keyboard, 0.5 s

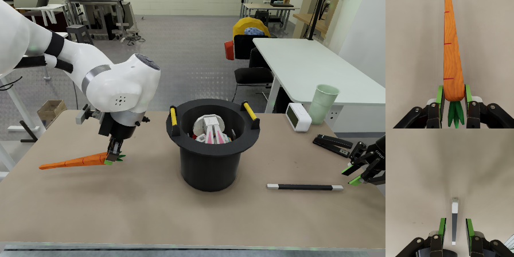R 477 501 407, -43 90 0, 0 0 -100, 30. L -261 501 480, -45 89 -7, -15 0 99, 30. Camera 562, 1 62 78, 100 -1 0

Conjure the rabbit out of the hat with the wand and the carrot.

R> a3 f9 s1 j4 x1 L> x30
